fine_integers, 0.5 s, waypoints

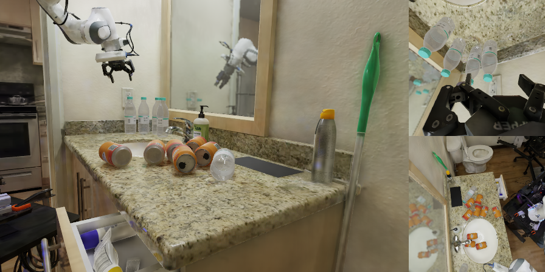R 754 50 286, 50 9 -86, -41 90 -14, 84. Camera -294 -838 211, 92 38 -15, 38 -92 3
75356,4980,28576,-6062,25420,-350,8360

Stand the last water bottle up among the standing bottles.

73097,-15463,22226,-5647,27480,-1549,8387
